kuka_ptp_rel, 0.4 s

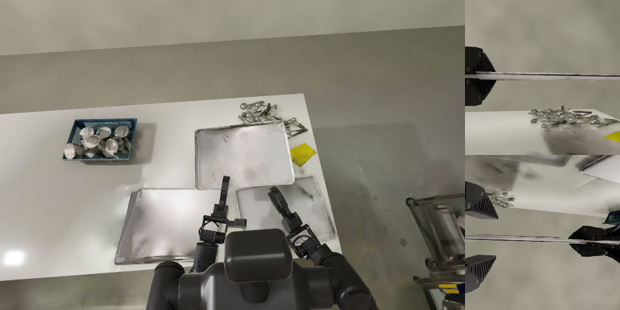R joints 45 -27 6 -135 77 -1 -5, 360 -128 179, 92 40 -1, 1 0 100, 51. L joints 23 18 -30 -131 -95 21 -12, 429 61 181, 98 -21 0, 0 0 -100, 3. Camera 6 39 1219, 46 -1 -89, -7 -100 -2

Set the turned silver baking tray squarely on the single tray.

R: PTP_REL {A1 -7.50, A2 6.98, A3 6.17, A4 2.83, A5 6.10, A6 4.00, A7 5.07}
R: GRIP(41.5)
L: GRIP(0.0)
